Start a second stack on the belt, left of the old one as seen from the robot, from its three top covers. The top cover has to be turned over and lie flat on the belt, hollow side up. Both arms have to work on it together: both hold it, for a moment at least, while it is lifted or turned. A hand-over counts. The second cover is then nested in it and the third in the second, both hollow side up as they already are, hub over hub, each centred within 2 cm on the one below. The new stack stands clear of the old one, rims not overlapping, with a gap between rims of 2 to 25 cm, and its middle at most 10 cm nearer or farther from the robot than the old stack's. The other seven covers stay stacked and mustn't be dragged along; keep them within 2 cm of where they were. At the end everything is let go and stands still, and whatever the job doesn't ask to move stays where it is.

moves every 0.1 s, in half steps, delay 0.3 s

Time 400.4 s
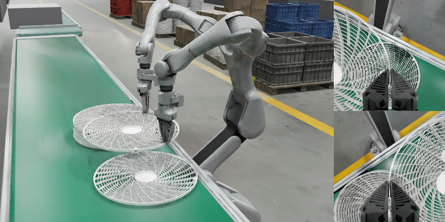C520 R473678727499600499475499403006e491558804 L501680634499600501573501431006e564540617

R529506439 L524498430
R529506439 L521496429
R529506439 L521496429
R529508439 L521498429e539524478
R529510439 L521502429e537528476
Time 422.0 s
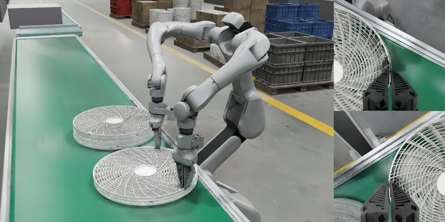C520 R490707682500600500479500402007e486584758 L518707588499600501574501433007e573562604

L502500509
L502500506
R500482497 L501484504
R500468497 L501468504
R503432500500500500526 L504436505500500500526
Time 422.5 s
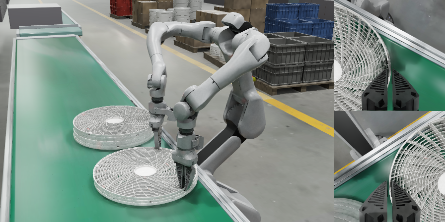C520 R490707682500600500478500402014e486583759 L518707588499600500574501433014e574562604

R507406502499500498526 L507410505500500500526
R514396504498500501514 L509398508501500502513
R523398509 L518398509
R527400511 L520400512
R526402512 L520400512
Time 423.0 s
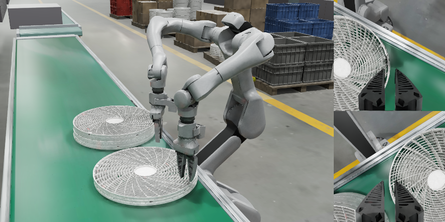C520 R491691682500600500479500402038e485574761 L521691589500600500574500433039e582556604

R515440508 L508438509
R503478503 L493476504
R504496502
R504498502
R504498502
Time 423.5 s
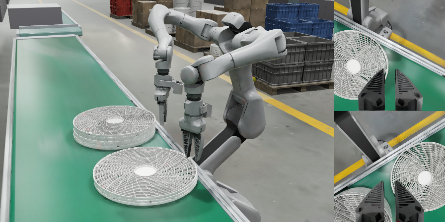C520 R496674684499600499479499402038e486563764 L525674590499600500574500433039e595552604

R506498500
R504498502
hold
hold
hold
hold
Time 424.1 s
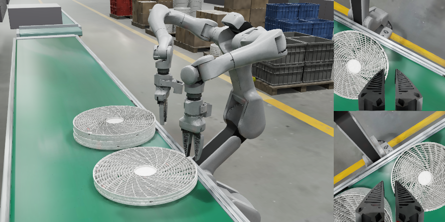C520 R496674684499600500479500402038e486563764 L525673591499600500574501433039e595552604

hold
hold
hold
hold
hold
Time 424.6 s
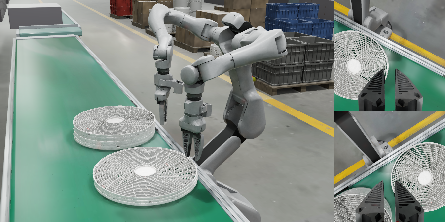C520 R496674684500600500479500402038e486563764 L525673591499600500574501433039e595552604

hold
hold
hold
hold
hold
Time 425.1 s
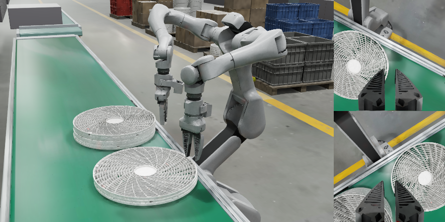C520 R496674684500600500479500402038e486563764 L525673591499600500574501433039e595552604

done
